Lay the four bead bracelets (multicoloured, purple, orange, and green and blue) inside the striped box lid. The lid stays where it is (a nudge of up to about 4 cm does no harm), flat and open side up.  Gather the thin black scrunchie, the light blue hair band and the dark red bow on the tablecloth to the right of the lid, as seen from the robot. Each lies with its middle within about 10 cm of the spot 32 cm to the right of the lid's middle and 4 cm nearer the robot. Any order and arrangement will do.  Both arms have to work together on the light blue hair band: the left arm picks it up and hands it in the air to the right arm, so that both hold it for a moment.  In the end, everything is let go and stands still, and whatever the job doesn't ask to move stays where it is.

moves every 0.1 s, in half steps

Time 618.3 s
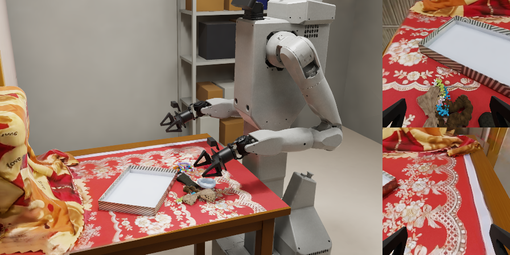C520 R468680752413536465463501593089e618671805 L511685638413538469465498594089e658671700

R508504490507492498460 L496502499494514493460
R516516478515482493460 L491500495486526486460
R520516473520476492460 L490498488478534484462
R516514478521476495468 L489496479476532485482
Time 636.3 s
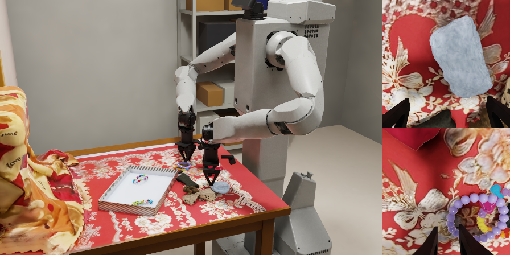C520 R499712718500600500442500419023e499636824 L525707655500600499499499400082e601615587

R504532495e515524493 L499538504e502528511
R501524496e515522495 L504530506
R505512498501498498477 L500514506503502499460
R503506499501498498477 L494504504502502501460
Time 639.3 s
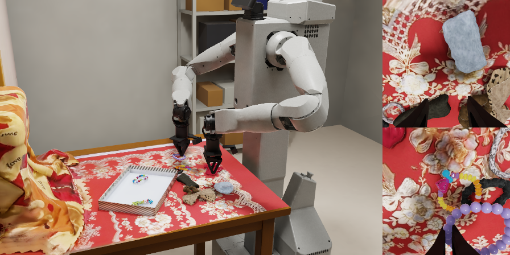C520 R493700708500600500441500419007e495635815 L527695655500600499510499401048e605611585

R467494439500504500494 L528494489499480502533
R458496434499506502494 L533494491500480500520
R473492447 L524496492500488500506
R474492450497502501494 L521496489500486500500
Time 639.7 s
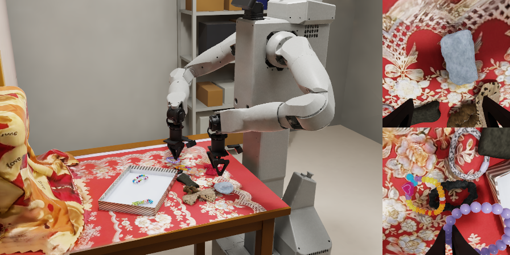C520 R487700699500600500438500421007e492636806 L532694654500600500520500402073e610609585

R467496445500504500494 L525494490500482500500
R457498433e481490431 L531492490500478500500
R473490447497502501494e482486451 L521494491500486500500
R471490447497502501494 L520494492500488500500
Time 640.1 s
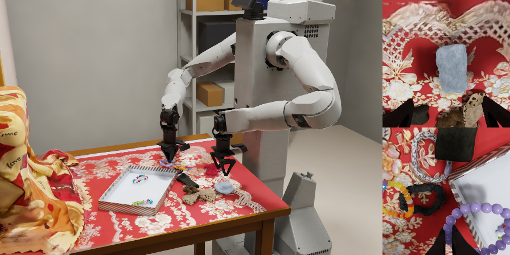C520 R480699688500600500436500423007e490634795 L538694652500600500532500405073e616607584

R467498445500504500494 L521494491500484500500
R460508436500506500494 L527492491500482500500
R480500450 L519496490498488499500
R487516465 L508496496
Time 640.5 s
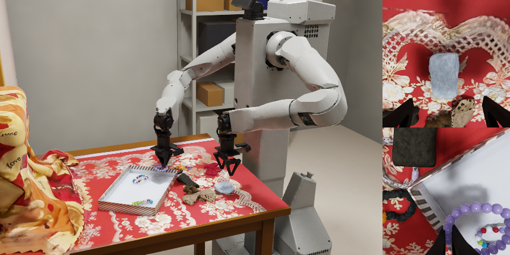C520 R475701680500600501433501425007e489635786 L542693650501600499540499408073e620605583

R491532478
R488544485 L497496503
R494538487502502501494
R500526487
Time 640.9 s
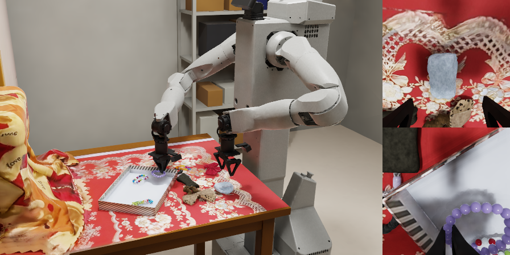C520 R472707676501600501433501426007e491637782 L542693650501600499541499409073e620605583

R503520491
R502518494
R501518498
R503518499
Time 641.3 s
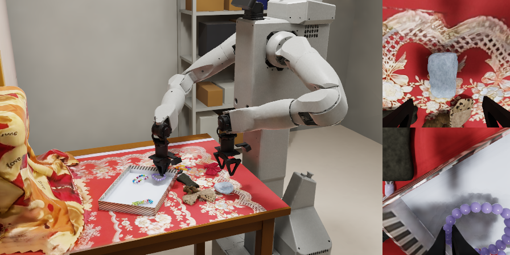C520 R472710676501600501433501426007e492638780 L542693650501600499541499409073e620605583

R503518497
R503518497
R503514497
R503508499500498500518
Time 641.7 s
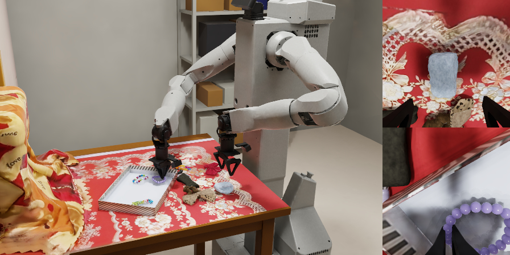C520 R473713676501600501433501426008e493639780 L542692650501600499541499409073e620605583

R503504499498498499518
R501502498497500501515
hold
hold
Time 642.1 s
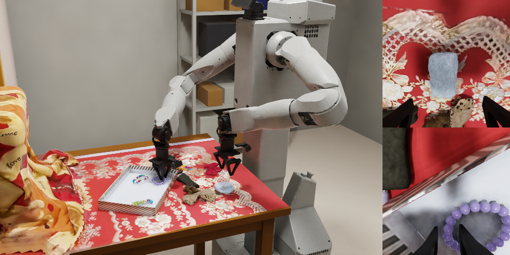C520 R473713675501600500433501425023e493640780 L542692650501600499541499409073e620605583

hold
hold
L503530503
L506560507
L508550512
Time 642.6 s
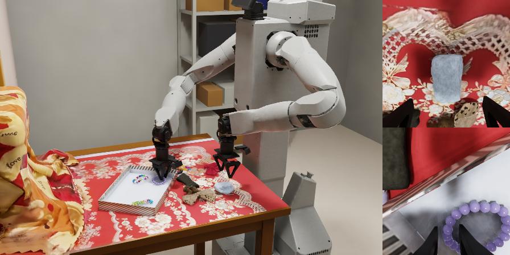C520 R473714675501600500433500425023e493640780 L542698652500600499541499409073e619607584

L512552507
L504556501
L503562499e503536514
L506564500e505540515
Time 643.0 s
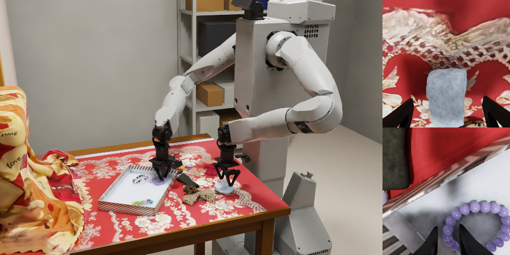C520 R473714675501600500433500425023e493640780 L542707652499600499541499409073e618612585

L513552505
L513540505
L506518502500500500460
L501506498500500500460
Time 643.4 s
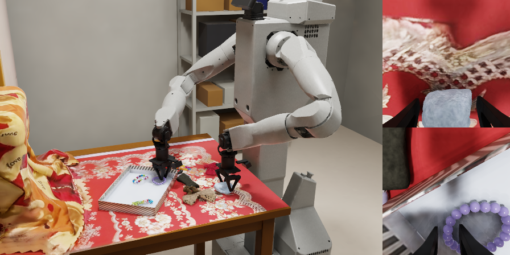C520 R473714675501600500433500425023e493640780 L543713652501600499541499409051e618616587

L501502498500500500460
L501502498500500500460
L501502498500500500470
L501500498500502500470
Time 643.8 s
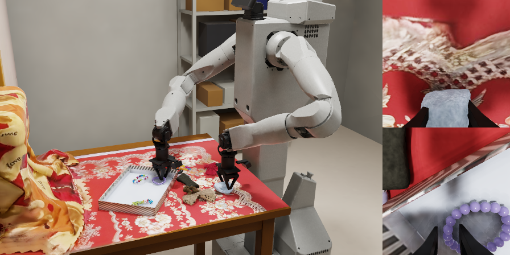C520 R473714675501600500433500425023e493640780 L543713652501600499541499409032e618615587

L501500498500500500470
L501476498
L500452500
L490420505
L479398505
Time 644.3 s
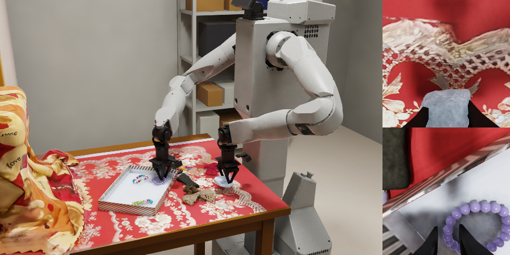C520 R473714675501600500433500425023e493640780 L543703654502600499542499409032e618613586

L480430503
L490472498
hold
L507506498
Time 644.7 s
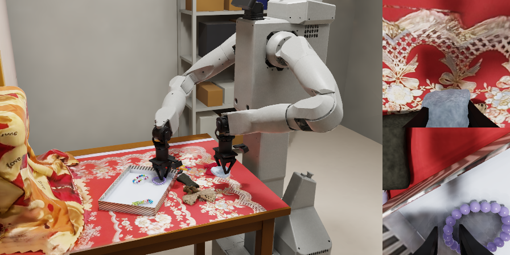C520 R473714675501600500433500425023e493640780 L540696655499600500541500409032e618611585

L503504497
L503504497
L503502497
L504502500
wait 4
R501486498494502493500 L489492507515494495490
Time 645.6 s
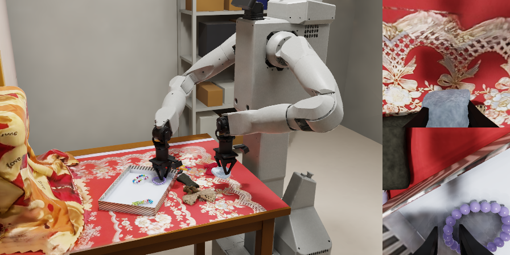C520 R473713675501600499433500426023e493640781 L541696655501600501541501409031e618611585

R501472498485506488500 L477486515528486489490
R500464500480508486500 L467480514530480488490
R500468506480508486500 L459478508527480491490
R505474508480508484500 L461478513531482490490
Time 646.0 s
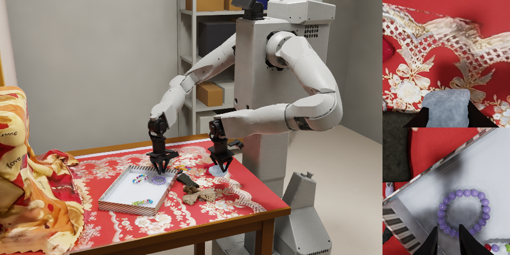C520 R472706674509599485429496430023e494641787 L537694658509597523554515417031e616610585

R509474510482508485500 L465480515532482488490
R509474510482506485500 L463480514530482488490
R510472508480506486500 L461478518531482490490
R511474510480508486540 L461478520531484490490
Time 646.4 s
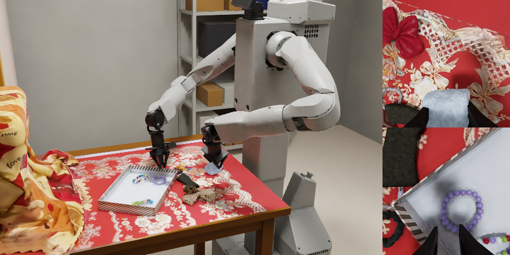C520 R473699675517594471425493434030e497644794 L531690661513588545566526429031e614610585

R514478514480508484540 L463480518532484488490
R518480515480506484540 L463480518530482488490
R517478517482506485524 L463478518530482488490
R519478518482508485512 L463478518532482488490
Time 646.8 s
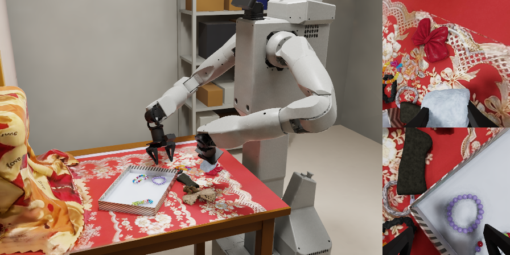C520 R475694677525587457421493440078e501647802 L526686664514575565577533445031e612612585

R518478520480508486500 L463480518531482490490
R520480520480506486500 L463480518532482488490
R523484524482506485500 L467480520532482488490
R524484522482508485500 L467484520532482488490e491530512
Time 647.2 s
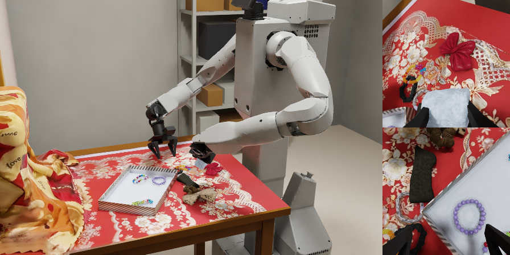C520 R478689680530577444417492445079e506650810 L519682668510557582586537464031e609614587

R524480522480508484500 L469482521532482488490e493532514
R523480524480506484500 L473486522533482486490
R523484524480506486500 L477488521532484484490
R522482521480508486500 L471484521533484486490
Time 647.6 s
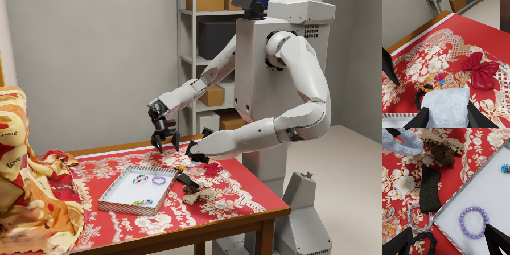C520 R482683684533565431413492451079e513653818 L513677671502536593593534484031e608619589

R524482522480508484500 L469482521532484488490
R524482522480506484500 L469484521532482488490
R524480522482506485500 L469484521533482486490
R522480521482506485500e548520526 L469484521533482486490
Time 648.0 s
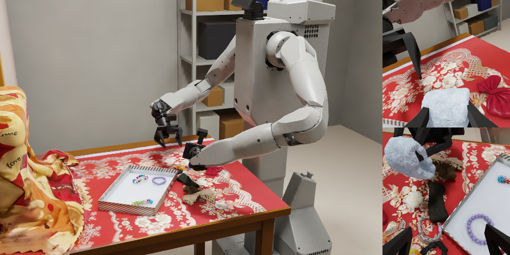C520 R485678688535551422410495457079e520656824 L507674674493515599596527503031e607624591

R523480519480506486500e549520524 L469482521533484486490
R525484513478508484500 L469480521532482488490e502542524
R530488511480506484500 L469480521532482488490e506544525
R525490507480506484500 L470484523535482485490
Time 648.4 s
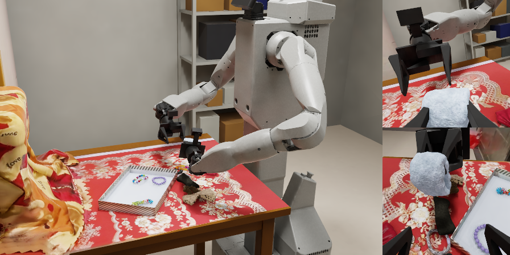C520 R489674690535535413408498462079e529660828 L500668677480493598596517521031e607630594

R518488502480508486500 L474492524534484483490
R524492486486506491500 L472488524531484486490
R534496470494502493500 L471482521533482486490
R533498461 L481488512520488492490
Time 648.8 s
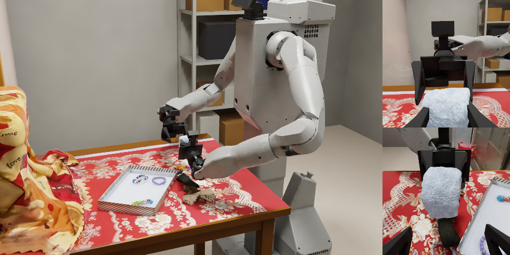C520 R491673689533527410406500466079e534662829 L496667680469477592595503532031e607635598

R522498463 L493498508507496498490
R511502470 Le505512508
R507502475 L496496500e505512508
R506500479
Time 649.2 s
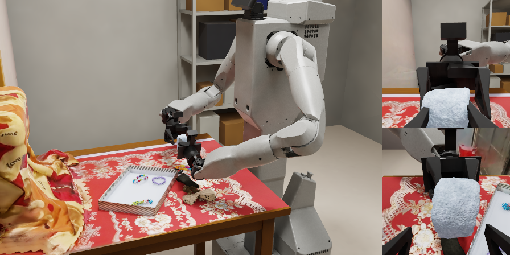C520 R496673683534525409406500465079e534665824 L494666680466474590594501535031e608637599

R504504482 L504504508
R504504484
R504502482 L496494499
R506502483 L497496497
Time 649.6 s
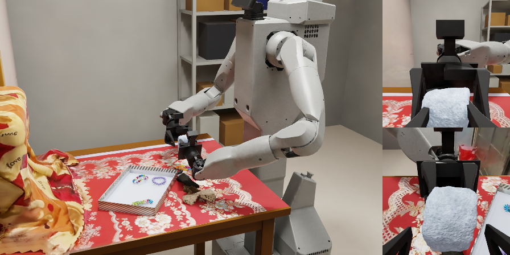C520 R496674680534525409406500465079e534665822 L495666681466474591594500535031e608637599

R504500489500498500460
R502500494500498500460
R497498497500500500460
R499498497500500500460
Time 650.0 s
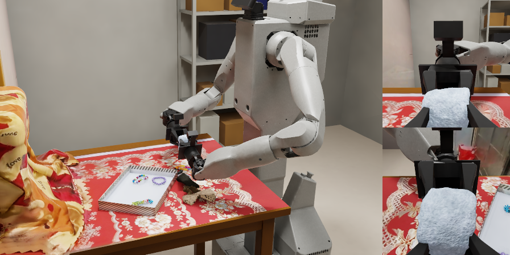C520 R496674679534525409406500465031e534666821 L495666681467474591594501534031e608638600

R501498498498500499470
R501498498498500499471
R501498498500500500471
R501498498500500500471
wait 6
L499500502500500500540
L500500500500500500540
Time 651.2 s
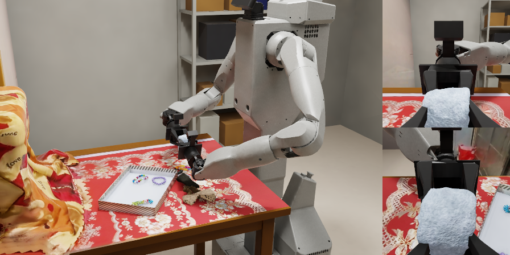C520 R496674679533525409406500465030e534666821 L495666681467474591594500535044e608638600

L502500501500500500540
L502500501500502500521
L502500501498502499507
hold
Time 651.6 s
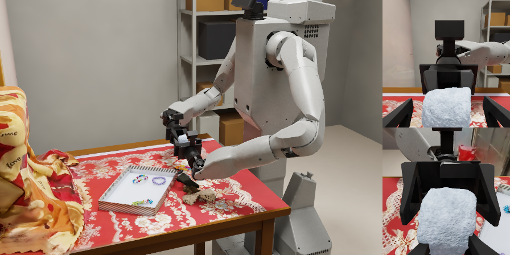C520 R496674679533525409406500465030e534665821 L495666681467474591594500535075e608638600

hold
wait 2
R488496527511498506490 L510508474
R476492553519494511490 L520516446
R473492550517496513490 L515516452
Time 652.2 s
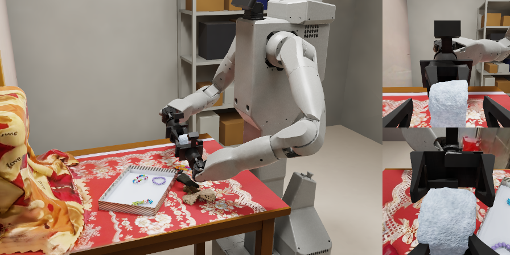C520 R496675683536531412407501463030e532664824 L497667679469474591595500532075e608637599

R454496543517498513490 L518516440
R454506538521496512490 L525514439e533498497
R455510541521494512490 L529514434e537500499
R441510540520496516490 L532518431
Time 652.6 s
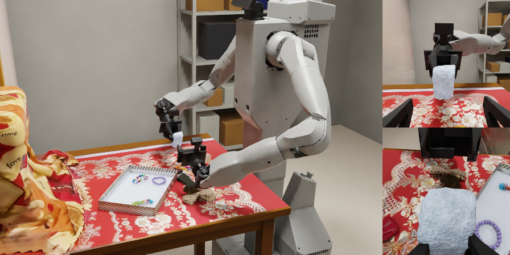C520 R489674690535545418409497459030e525658828 L499667666468473591594502534075e613636598

R434520542522496515490 L542520432
R436520536523496513490 L537510435
R436518536522496515490 L532504431
R433518537522494515490 L533502429e534490495
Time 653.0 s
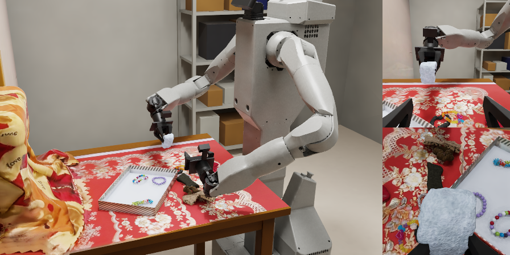C520 R476679698533562429411495455030e516651829 L508670653469474591594501533075e619632596

R436516536520496514490 L532504431e534494500
R432516535520496514490 L531512445
R433518537522494515490 L532518460
R439514533520496514490 L523508466
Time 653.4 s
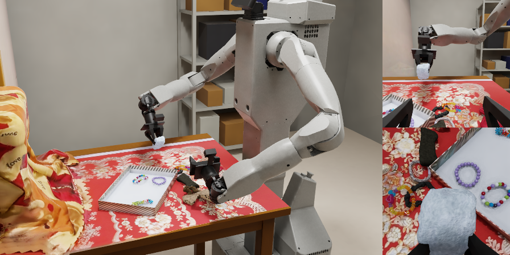C520 R465685705529575440413495451030e509645828 L513671643468474591594501533075e624631595

R434512533520496514490 L510502478
R434516540523494513490 L504500489
R436516534520496514490
R435512532520496514490e476484483 Le506510507
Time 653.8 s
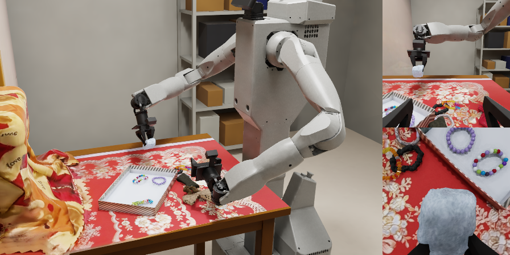C520 R453689713524586454415495447030e503640826 L513671640467474591594501534075e625630595

R436514534522494515490 Le508512507
R442516530519496513490 L504504501
R443516528519494511490 L504508506
R437516532521494512490
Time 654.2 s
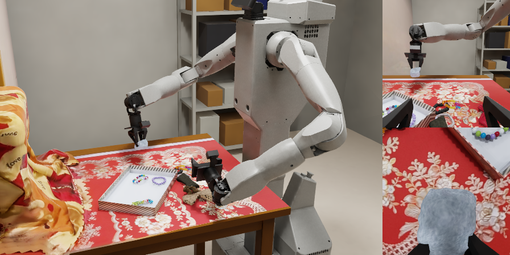C520 R441693720517593468418496443030e499637822 L514671640467475591594500534075e626630595

R438514528520496514490 L498496499
R439510527519494513490
R439514533520494514490
R443514528520494514490
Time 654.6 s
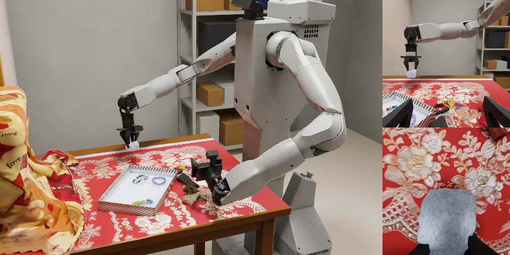C520 R430697727509598483421497439029e495634818 L514671640467474591594500534075e626631595

R442516530521494512490
R443520528523494513490
R447518523519496511490
R466524511510496508490 Le504510508
